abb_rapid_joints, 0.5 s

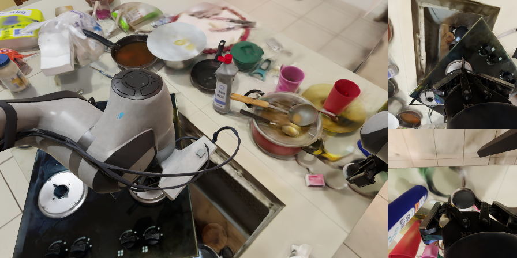R joints -5 12 -11 -142 25 157 -84, 464 -470 56, 10 9 -99, -70 71 0, 70. L joints -31 -5 0 -144 2 139 -88, 387 92 159, 1 1 -100, -82 57 0, 4. Camera 148 2 748, 55 2 -84, 4 -100 0
T_ROB_R: MoveAbsJ [-5.4,12.1,-11.1,-142.5,25.2,156.6,-84.1], vmax, fine, tool0;
T_ROB_R: g_MoveTo 69.7;
T_ROB_L: MoveAbsJ [-31.4,-5.5,-0.3,-144.2,1.9,138.8,-88.4], vmax, fine, tool0;
T_ROB_L: g_MoveTo 3.8;

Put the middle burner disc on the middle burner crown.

T_ROB_R: g_MoveTo 56.7;
T_ROB_L: MoveAbsJ [-31.9,-3.4,-0.9,-145.4,0.6,142.2,-89.0], vmax, fine, tool0;
T_ROB_L: g_MoveTo 0.3;
